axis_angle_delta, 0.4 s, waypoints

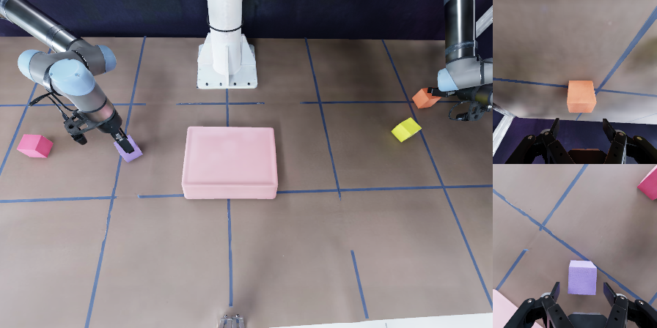R 425 -357 72, 0 0 -100, -81 -58 0, 88. L 216 857 91, -73 -11 -67, 15 -99 0, 88. Camera 857 1 807, -41 7 -91, 6 100 5

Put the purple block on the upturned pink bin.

right position: 0.2 -0.9 -0.3; rotation: 0.15 0.28 -0.95 1.6; gripper: 8.7
left gripper: 8.7
